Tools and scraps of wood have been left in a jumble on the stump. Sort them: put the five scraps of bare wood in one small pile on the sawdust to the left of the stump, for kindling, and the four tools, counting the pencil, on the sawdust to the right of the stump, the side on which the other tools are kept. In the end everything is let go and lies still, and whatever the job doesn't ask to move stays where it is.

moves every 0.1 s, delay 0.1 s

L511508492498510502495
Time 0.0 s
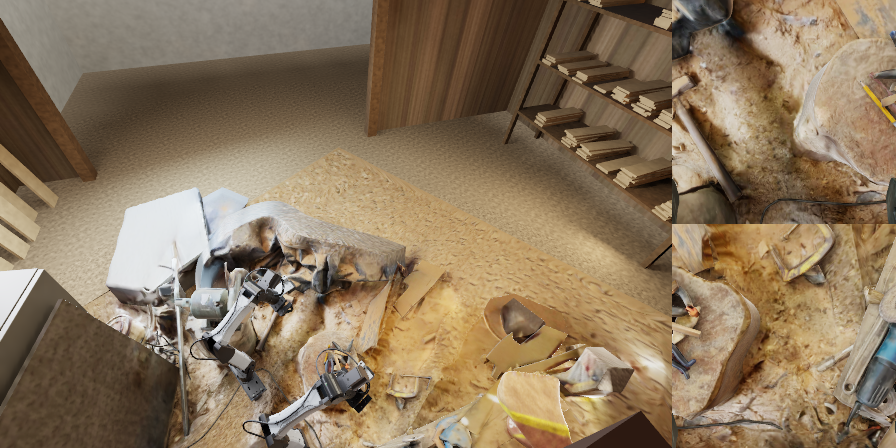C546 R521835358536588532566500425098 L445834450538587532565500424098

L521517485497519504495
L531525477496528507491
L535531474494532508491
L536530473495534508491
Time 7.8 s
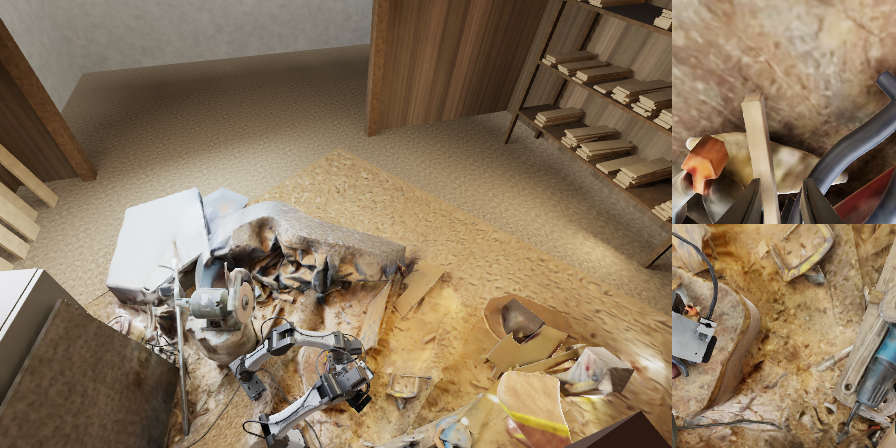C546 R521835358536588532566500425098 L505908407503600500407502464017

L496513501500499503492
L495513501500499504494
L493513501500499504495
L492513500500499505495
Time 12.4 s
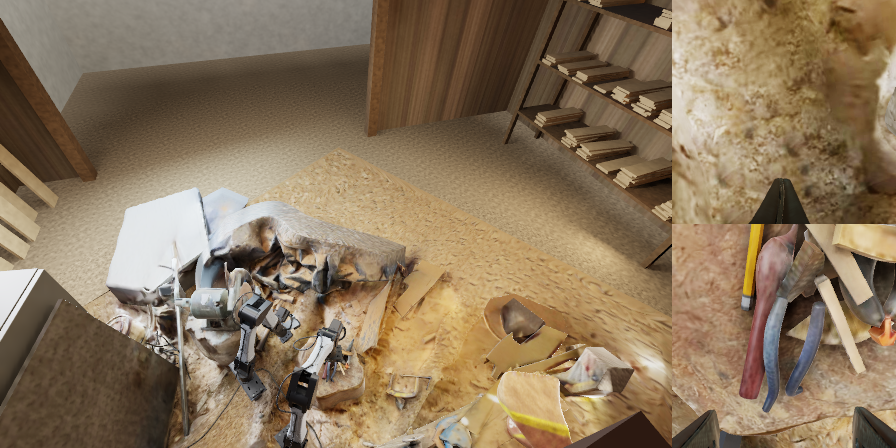C546 R494889406501600502600499501060 L437940459526595518562497422000

R497502495497499501500 L502499510504497499500
R498500497 L502498511504497500500
R499499498 L502498511504497500500
L502498511504497500500
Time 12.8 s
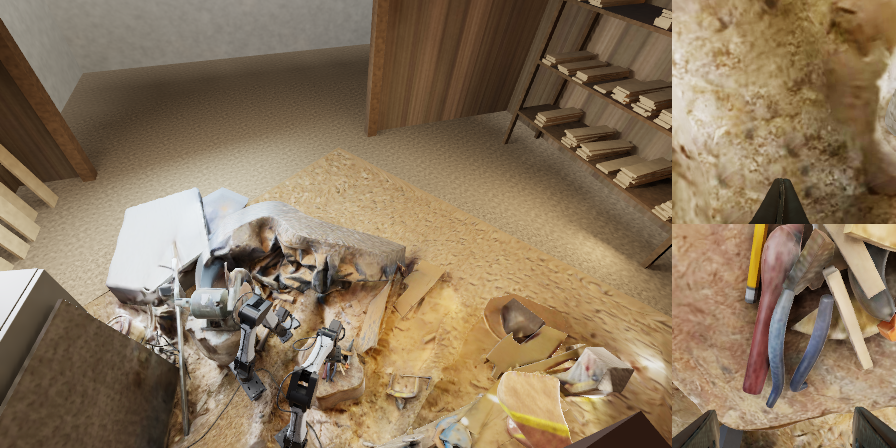C546 R493890405500600499600500501060 L437940459526595518563497422000

L502498511504498500500
L502498511504498499500
L502498510504498499500
L503498510504498499500
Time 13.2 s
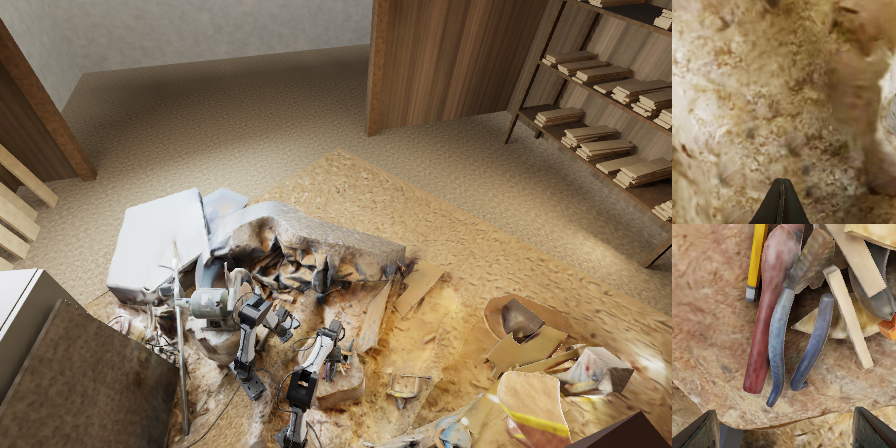C546 R493890405500600499600500501060 L437940460526595518563498422000

L502498510504498499500
L502499509504498499500
L502499509504498500500
L502499508503498500500
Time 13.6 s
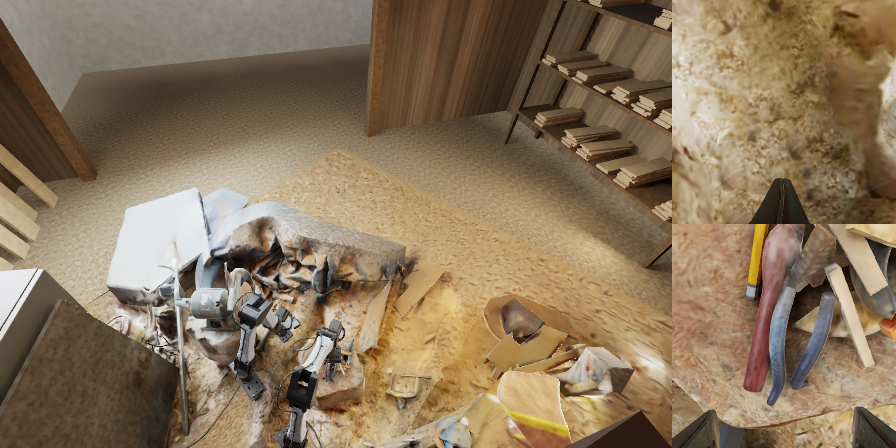C546 R493890405500600499600500501060 L437940460526595519563498423000

L501499507503499500500
L501499507503499500500
L501499507503499500500
L501499507503499500500
L501499507503499500500
L501499507503499500500
L501499507
L502499506
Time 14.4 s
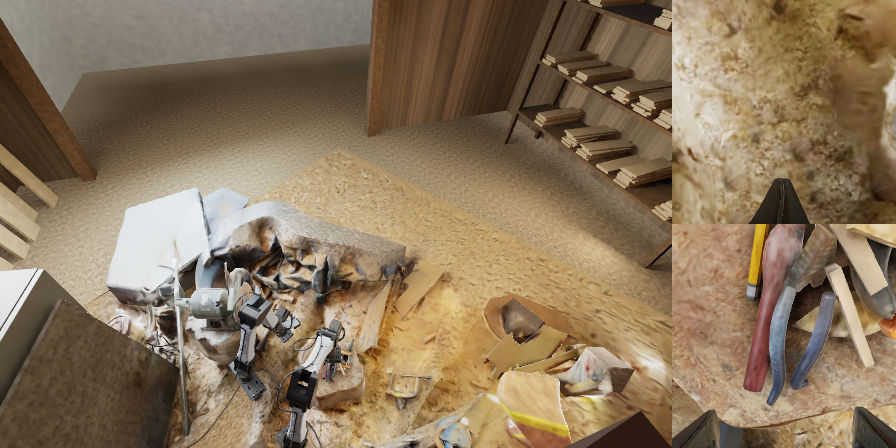C546 R493890405500600499600500502060 L437940461525594521564500423000

L501500504
L501500503
L501500503
L501500502
L501500502
L501500502
L501500502
L501500502
hold
L501500502
hold
